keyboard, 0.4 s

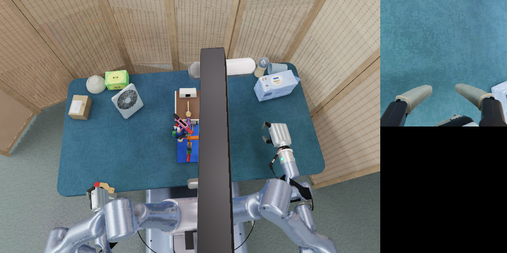R 340 1067 398, -36 87 33, -2 -36 93, 29, tips 3 73 131, 5 125 138, -7 87 84, -25 86 81, -44 91 80. L -465 1186 111, -70 71 9, 14 2 99, 57, tips -1 56 138, 0 133 146, 11 83 87, 29 84 82, 48 90 80. Camera 1253, 0 93 37, 100 1 0

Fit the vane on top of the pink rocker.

R> x1 L> a5 f10 w3 j1 z7
